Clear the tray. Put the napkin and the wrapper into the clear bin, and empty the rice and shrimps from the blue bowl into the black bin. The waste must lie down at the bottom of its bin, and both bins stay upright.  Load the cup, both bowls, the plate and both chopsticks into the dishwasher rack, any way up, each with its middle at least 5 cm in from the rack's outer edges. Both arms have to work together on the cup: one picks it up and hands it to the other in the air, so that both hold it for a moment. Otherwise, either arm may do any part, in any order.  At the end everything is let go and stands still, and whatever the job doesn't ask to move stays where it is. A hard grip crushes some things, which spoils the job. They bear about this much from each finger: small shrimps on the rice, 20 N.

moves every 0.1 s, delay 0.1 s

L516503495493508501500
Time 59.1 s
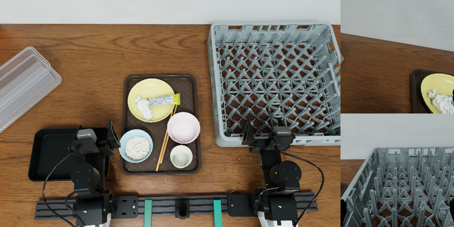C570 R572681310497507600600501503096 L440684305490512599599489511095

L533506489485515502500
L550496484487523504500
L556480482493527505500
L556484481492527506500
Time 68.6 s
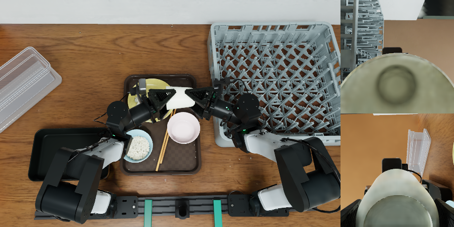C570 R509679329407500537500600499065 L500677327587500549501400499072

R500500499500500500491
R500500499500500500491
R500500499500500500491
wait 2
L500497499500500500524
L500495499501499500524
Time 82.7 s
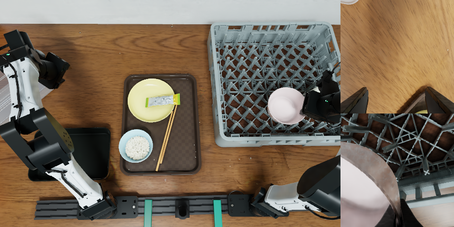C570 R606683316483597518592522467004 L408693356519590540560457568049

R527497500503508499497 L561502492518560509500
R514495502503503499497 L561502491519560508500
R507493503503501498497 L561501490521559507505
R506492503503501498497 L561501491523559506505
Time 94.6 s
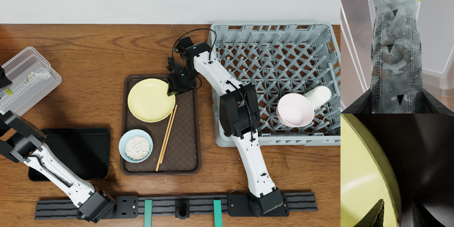C570 R499724352452584476579553531008 L332704335458591504568534435035

R500497502501500500493 L502503498499500499514
R500497501 L501499499500500500511
R499472505506500503500 L501498499500500500506
R498447509511500505500 L500495500
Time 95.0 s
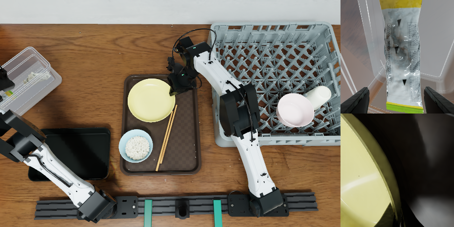C570 R499724352452585476579553531005 L333706335460591503568532434047

R519431508511505505496 L499467500505500505500
R538418506511511505496 L499439501508500509500
R561423505508517504496 L513419498510503507500
R575436506505521503496 L527403496512507504500
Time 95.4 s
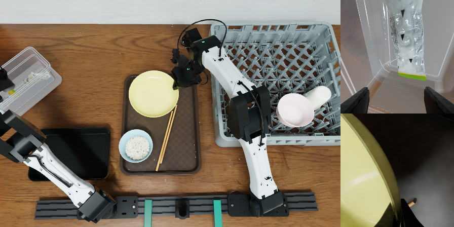C570 R508704353448585488580553530005 L334701334459591504567534434047

R581454504502522502496 L543421495511512499500
R580466500500521501496 L553451496509515494500
R580471497499521501496 L566485495506519488500
R580472497500521501496 L573504496505521484500
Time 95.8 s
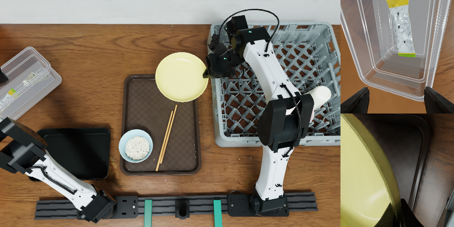C570 R536693356447585502585553509005 L347684328466593515563534430047

R581475498501522501496 L584507497505524481500
R582479498502522501496 L590502499507525481500
R583486497501522501496 L592497498509525480500
R583491497500522501496 L592496497509524480500
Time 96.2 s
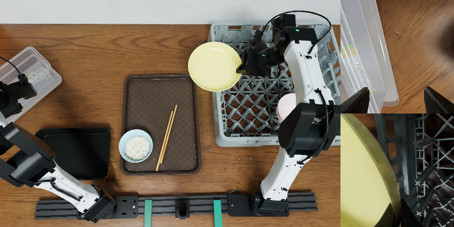C570 R565688357449585516584553487005 L373692324493598519552520417047

R583493497501522501496 L593498496508523479500
R583493498502522501496 L595501494507522477500
R582496501503522501496 L595501492506521477500
R581499504503521501496 L594501491505520476500
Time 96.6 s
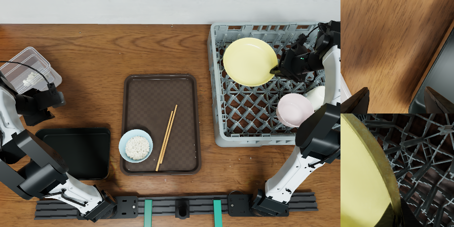C570 R590687355455585527579552468005 L398696321518596521539512409047

R564507504502517501496 L594500490504519476500
R548511504501513502496 L594500490503518476500
R524507505501507502496 L594500489502516476500
R511501506502503501496 L593500488501515475500
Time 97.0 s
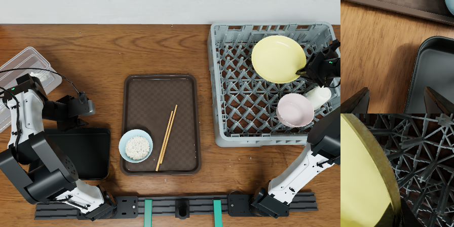C570 R611690355461585536571553453005 L430702316548587511519501402047

R505497506 L590499488501513476500
R504496506 L588499489500510476500
R504497506 L572495491499507480495
R504497506 L557492493498504483495
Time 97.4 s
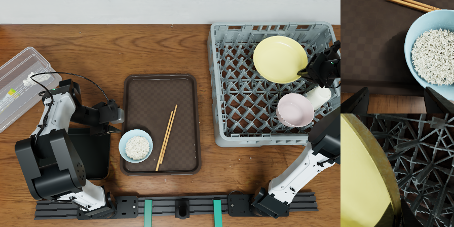C570 R612690355461585536571553453005 L457706312567574498502495400044

R503498504 L534490498500500488500
R502500502 L519491500500498492500
L510491500501498495500
L508492501501499497500
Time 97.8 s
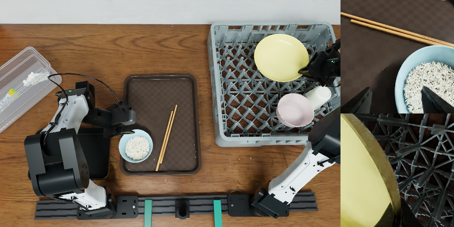C570 R612689356461584537570553453005 L464706311573569497502494400042

L507493501
L506493501
L505493501
L503495500
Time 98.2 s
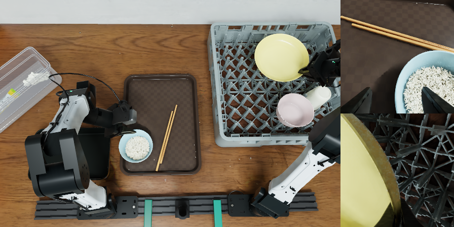C570 R612689356461584538570554453005 L465704311574567498503494400042

L502497500
hold
hold
hold
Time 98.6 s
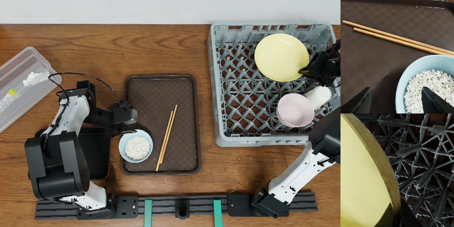C570 R612689356461584538570554453005 L466704312574567498503495400042

hold
R500513500497500502496 L501517500495501499500
R500526500493500504496 L502533501490500499500
R500533499492500505496 L502543497484500498500
R499532498492500505496 L501545490481500498500
R498518497495500503496 L500530491486500498500
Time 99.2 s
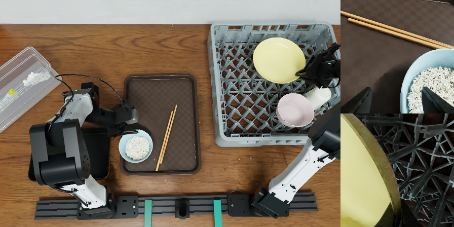C570 R613698357457584533568554450005 L466713312575565491502484401042

R498507497497500502496 L500517495492500499500
R498502497 L500509498496500500500
R498501497 L499507499497500500500
R498501497 L499507498497500500500
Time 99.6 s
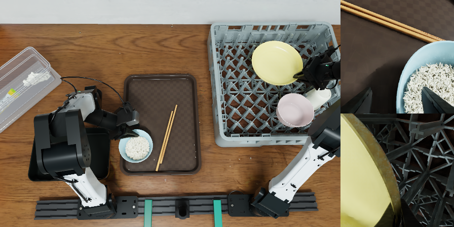C570 R613700357457584532568554449005 L466716311576564489502480402042

R498501497 L499507498497500500500
R499501498499500500517 L499506499
R499501499499500500517 L499504500
R499502498499500500512 L499502500499500500460
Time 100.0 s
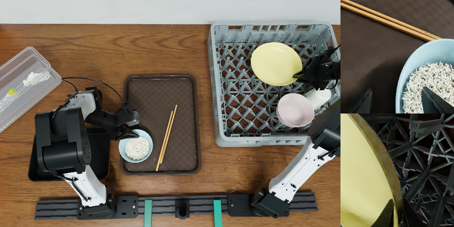C570 R613700357456584531567554449015 L466717310576564487502478403042

R500502499 L499502500500500500460
R506489494 L499503501500500500483
R512477489 L498504500500501501493
R502456483500498496500 L497484506510501503493
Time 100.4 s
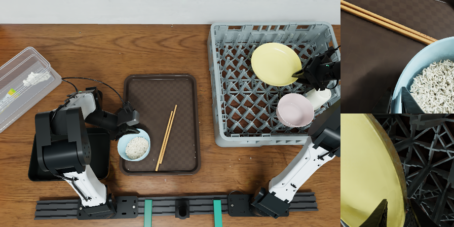C570 R613696355455584529565554447021 L467717310577563487503477403008

R487443478500495493500 L496464512519501504493
R459447472497492490500 L484446508519496504493
R442447470497489485500 L474436502516492503494
R424464465495488484506 L457443495509485501494
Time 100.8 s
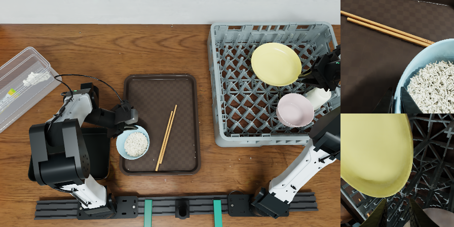C570 R605682347457587523570548448021 L464705310576565497507488401007

R420486460491490485506 L446452495507481501494
R426509458489493485505 L437468494505478501494
R431521459488495484500 L433481491503477500494
R432524459491497483500 L431489489503477501494
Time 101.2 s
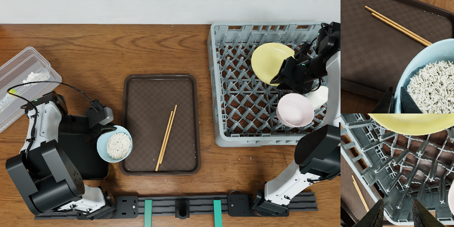C570 R576679335466593510583535456028 L444696306576563516533484407007

R433524459494498482500 L430492487503478501494
R434522458498499482505 L430495487502478501494
R436521459501500483505 L430498485501478501494
R437522460504502484505 L430499484500477501494
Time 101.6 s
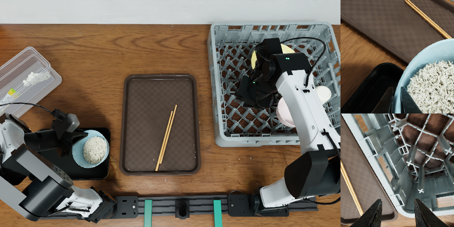C570 R549687322478598504591521465033 L422696300569562537559481422007

R439522462506503485500 L430499483500477501494
R440526463508504486500 L430500483499476501494
R442529465510504486500 L430500483498476500494
R444532466512504488500 L431499482497475499494
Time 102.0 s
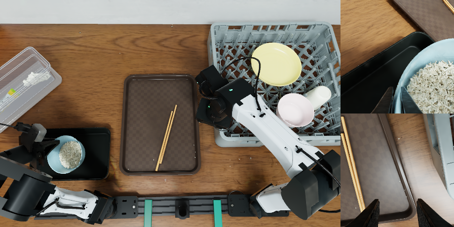C570 R526693311487599508595515472035 L402697294558562552576480439007

R445536469513504489500 L431499482497475498494
R448540471513504491506 L442498485497478498494
R449538473514504493506 L452497489498481498494
R463530479513504495500 L471494495499487499494
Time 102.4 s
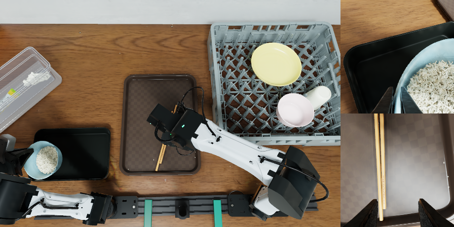C570 R499705297492598519597513478041 L380700287544564563589476462007

R473522486512504496500 L483492499500492500494
R487510497511504498500 L490491501501496501494
R496502504509504498500 L491491502502497501494
R500498507507503499500 L492491502502497502494
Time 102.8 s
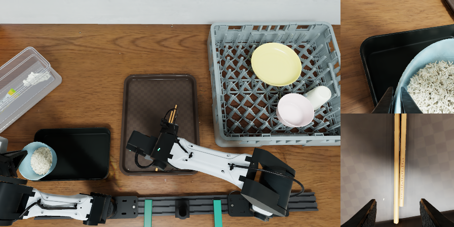C570 R492711292494597525597511477041 L378700287542564564591475466007

R500497505506501499500 L493492501502497501494
R500498504506500499500 L494492501502498501494
R500498504506500499500 L495494500
R500498503505500499500 L498496500
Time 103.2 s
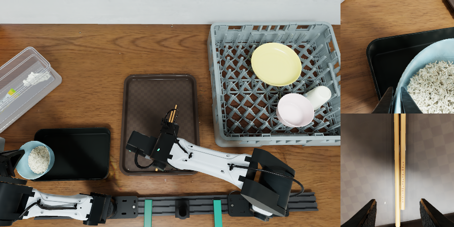C570 R492711293495596528596512476041 L376699287540564566592477468007

R501499502503500499500 L501498500
hold
hold
hold
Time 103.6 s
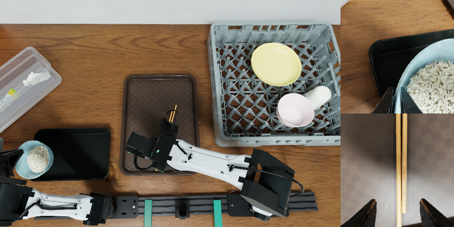C570 R492710294496595531596512476041 L376698287540563566592476468007

hold
R501501498
R501501499
R501501499
R501501499
R501501499
R501501499
R501501499
R501501499
R501501499
R501501499
R501501499
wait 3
R499512500499500498500
R498523500498500496500
R499535500497500493500
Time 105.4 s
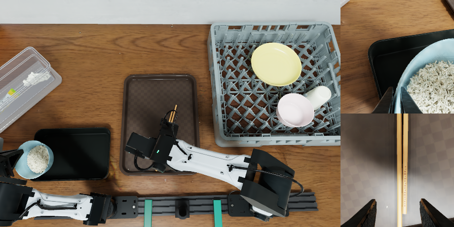C570 R491712294495595531596512476041 L376698287540563566592476468006

R501542499496500491500
R501536498497500493500
R501530498497500494500
R501518499498500496500 L501494501495499512494
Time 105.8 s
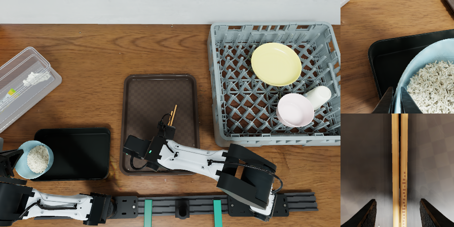C570 R492724294503596527597504476041 L376698287540563566592476468006

R501510499 L501488501491499523494
R499504500 L507487501486498530494
R498503500 L513490501482498529494
R498503500 L515500500480496528494
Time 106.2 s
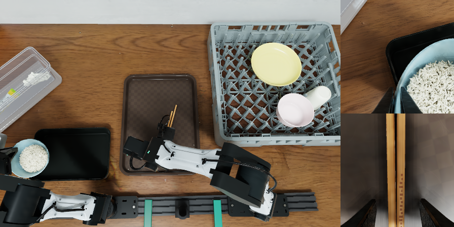C570 R492725294505596526597502476041 L374692289514578561595507469006

R499503500 L514507496478494527494
R499503500 L516510495478493528494
R499503500 L516511494479492529494
R499503500500500500460 L517511493479492531494
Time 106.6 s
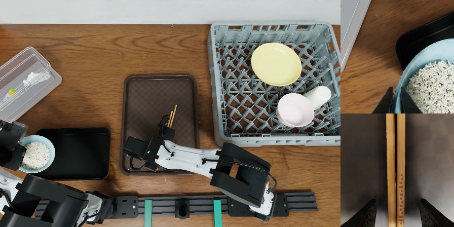C570 R492725294505596526597502476041 L380690292484586548587535466006

R499503500500500500460 L515511492479491532494
R500503500500500499484 L514511491479490534494
R501503500500500499490 L512510490480489536494
R495482502502500506489 L512510489480488538494
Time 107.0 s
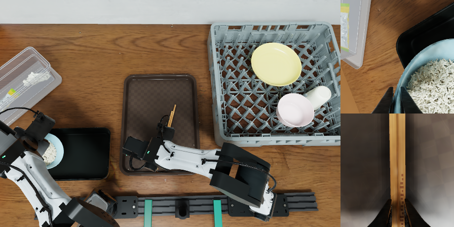C570 R492725294504596527597502476012 L389692297455582536571557458006

R490460504505500512489 L511507488481487540494
R494444508506499515490 L509505487481486543494
R500430513507499517490 L508502486482486545495
R526435522505497510490 L504499484483486547494
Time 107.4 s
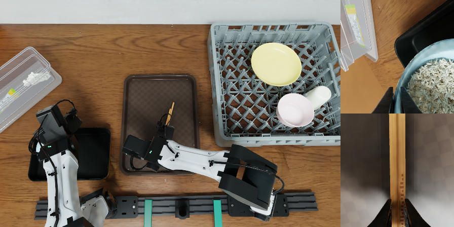C570 R489715295493595531596514477012 L399695301428565525546571447006

R552448530502495502490 L501498482484486548494
R570459536500493496490 L497493480486487545495
R571462534499490495490 L495490479487489541495
R568462532499488496490 L494488479490491530495
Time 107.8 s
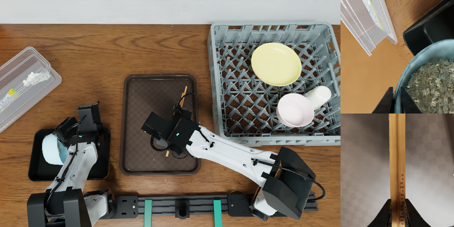C570 R504702305494595530596514476012 L402698303410540516524577441006

R567462530499486496490 L495490478489492521495
R566465531500485497490 L496492480491493514495
R564464534501484498490 L498495485494495511495
R563464537503484500490 L499497487495496509495
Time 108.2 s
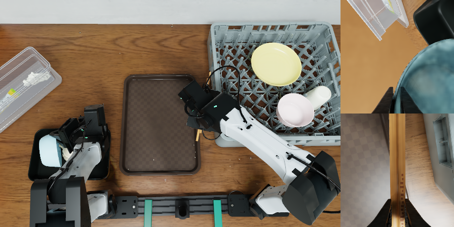C570 R528695316499597524598506481012 L401696301404527511514577438006

R564466538504483500490 L500498487495496508495
R563468536505483500490 L499499488496497506495
R561469534506482500490 L499497492498497505495
R547475528505484499490 L499498495499498503495
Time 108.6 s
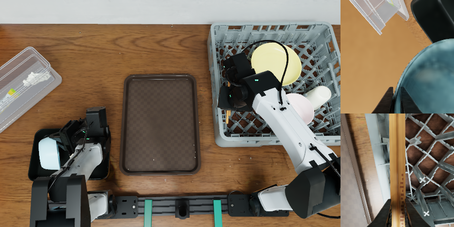C570 R554687330498597524599505489012 L401696298403521508511575435006

R535482521504485499490 L500498498
R517487511503488500490
R508487505503492501490
R502487502504494501490
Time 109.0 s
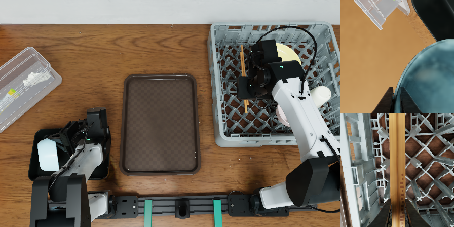C570 R562686335497597524600504499012 L401695297402519506511575435006

R502487503504497501490
R502487503504498501490
R503487503504499501490
R502489502503499501490
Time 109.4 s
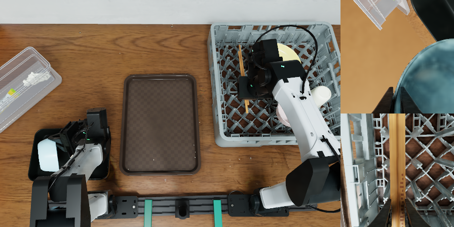C570 R562685336496597525600504501012 L401695297402520506511575435006

R502491500
R501493499
R500494499
R500494500
